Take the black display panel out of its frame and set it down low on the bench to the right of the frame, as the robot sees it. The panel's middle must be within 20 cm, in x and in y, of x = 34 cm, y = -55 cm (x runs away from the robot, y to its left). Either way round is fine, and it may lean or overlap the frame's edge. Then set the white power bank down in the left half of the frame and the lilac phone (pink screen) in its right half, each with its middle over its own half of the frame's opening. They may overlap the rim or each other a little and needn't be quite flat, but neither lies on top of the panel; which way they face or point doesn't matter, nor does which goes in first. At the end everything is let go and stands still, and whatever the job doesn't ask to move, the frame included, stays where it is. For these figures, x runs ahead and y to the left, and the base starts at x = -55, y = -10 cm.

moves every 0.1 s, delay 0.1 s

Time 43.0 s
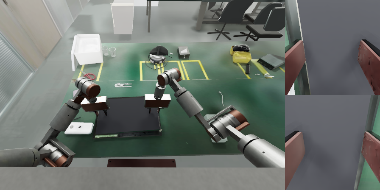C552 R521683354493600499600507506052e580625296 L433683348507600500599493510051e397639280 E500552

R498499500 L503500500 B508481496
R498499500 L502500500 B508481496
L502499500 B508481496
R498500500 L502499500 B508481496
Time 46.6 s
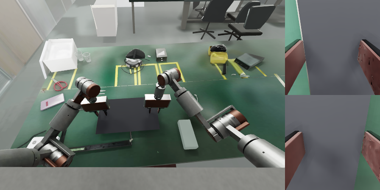C552 R521683354493600499600507506052e580625296 L433683348507600500599493510051e397639280 E500552

R498500500 L502500500 B508481496
R498500500 L502499501 B508482496
R498500500 L502499501 B508482496
R498500500 L502500500 B508482496
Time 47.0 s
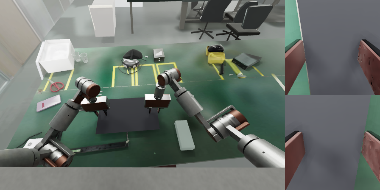C552 R521683354493600499600507506052e580625296 L433683348507600500599493510051e397639280 E500552

R498499500 L503500500 B508481496
R498500499 L502500500 B509481496
R498500499 B509481496
R498500500 L502500501 B509481496
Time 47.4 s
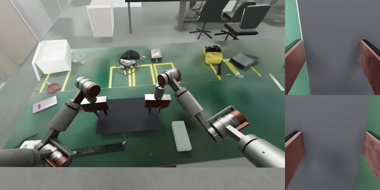C552 R521683354493600499600507506052e580625296 L433683348507600500599493510051e397639280 E500552

R498500500 L503499501 B508481496
R498499500 L503500500 B508481496
L502500500 B506486497
B505491498
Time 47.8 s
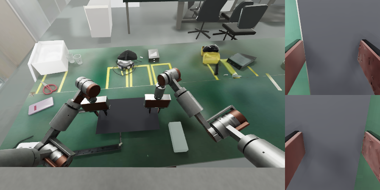C552 R521683354493600499600507506052e580625296 L433683348507600500599494510051e397639280 E500552

R498500500 L502500500 B503495499
R498500500 L502500500
R498500499 L502500500
R498500499 L502500500
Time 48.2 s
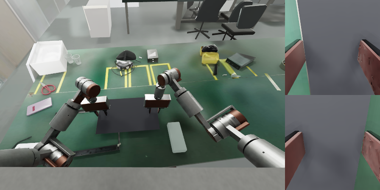C552 R521683354493600499600507506053e580624297 L433683348507600500599493510051e397639280 E500552

R498500500 L502500500
R498500500 L502500500
R498500500 L502499500
R498500506 L503499505
R498499512 L502500509500499499500
R498499514500498501500 L502500510
R497499514 L503500510500499499500
R497499514500498500500 L502499510501498500500
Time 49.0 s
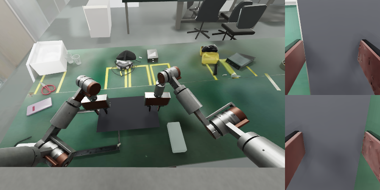C552 R521683359493600498599507507052e579621299 L433683352507600500599493511051e398637283 E500552

R498499510 L502499507
R501499509 L505500506
R504500511500499501500 L508500507500499499500
R504500512500498501500 L509500508500498499500
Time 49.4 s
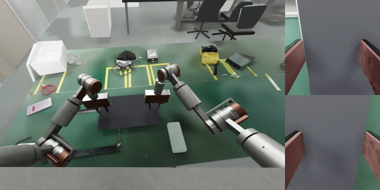C552 R522683363493600498599507509052e578618302 L434683355507600501599493513051e399636284 E500552

R504499512 L510500508
R505499512500498500500 L510500508500498500500
R502499507 L506499505e498496507
R504499505 L508499503e498497505
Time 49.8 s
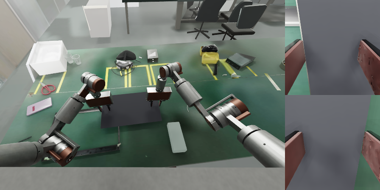C552 R525683368494600498599507511052e578615305 L437683357507600501599493515051e402634287 E500552

R508500506500498501500e502502499 L512500503500499499500
R510501507e502501499 L515500503
R510500507500499501500 L514500503500498500500
R508500506500498500500 L513499502
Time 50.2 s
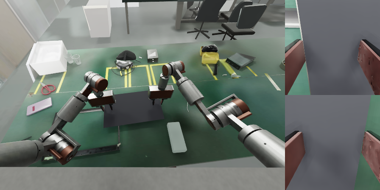C552 R529682371493600498599507513052e579614305 L441683359507600501598493517051e403633289 E500552

R509500505 L514499503e501496506
R511500504 L515500503e500495507
R512500503 L515500503
R512500502 L516500503
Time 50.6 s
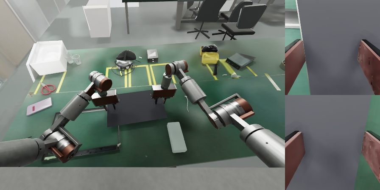C552 R534682373494600498599506515052e582614306 L447683360506600501598494518051e405631291 E500552

R508500502 L513500503
R508500502 L513500502
R511500502e504506496 L514500502e499495507
R512501502e504507495 L516499502e498494508
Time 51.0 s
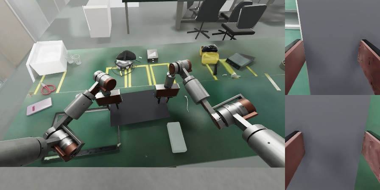C552 R540682374494600498599506515052e585615306 L453684361507600501598493519051e408630293 E500552

R511501501 L515499503
R511500501 L514500502
R511500501 L515500502
R511500501 L515500502e501494507
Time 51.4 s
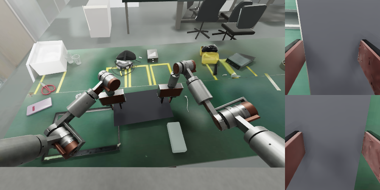C552 R545683375494600498599506514052e588617305 L458684362506600501598494518051e409627296 E500552

R512501501 L516499502e500493508
R512501501 L515499502
R509500501 L513499501
R509500501e501505496 L513500501
